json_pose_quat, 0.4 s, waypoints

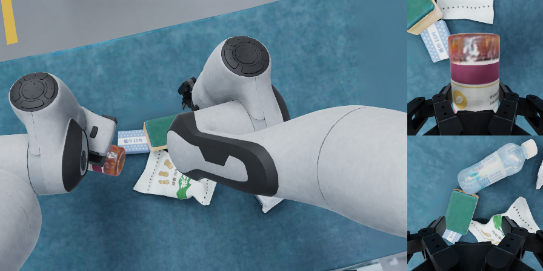R 451 -83 143, 12 18 -98, -94 -28 -17, 81. L 473 162 100, 1 2 -100, -85 53 0, 61. Camera 140 8 1010, 31 -10 -95, -31 -95 0
{"right": {"position": [0.451, -0.083, 0.143], "rotation": [0.110, -0.801, 0.589, 0.004], "gripper": 0.081}, "left": {"position": [0.473, 0.162, 0.100], "rotation": [0.009, -0.485, 0.875, 0.004], "gripper": 0.061}}

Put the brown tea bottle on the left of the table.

{"right": {"position": [0.497, -0.031, 0.104], "rotation": [0.003, -0.695, 0.719, 0.001]}, "left": {"position": [0.541, 0.280, 0.088], "rotation": [-0.002, -0.483, 0.875, 0.000], "gripper": 0.021}}
